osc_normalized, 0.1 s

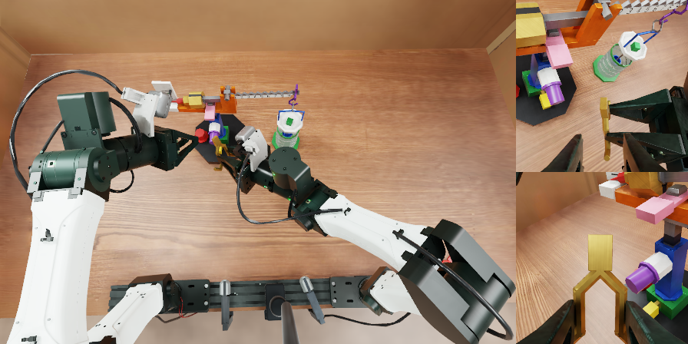R 307 95 186, 52 81 -27, 78 -58 -23, 32. L 307 164 271, 48 -60 -63, -40 -80 45, 27. Camera 61 25 785, 32 0 -95, -2 -100 -1

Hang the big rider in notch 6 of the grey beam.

[0.000, -0.002, -0.006, 0.000, 0.000, 0.000, 0.57, 0.000, -0.002, 0.002, 0.000, 0.000, 0.000, 0.44]
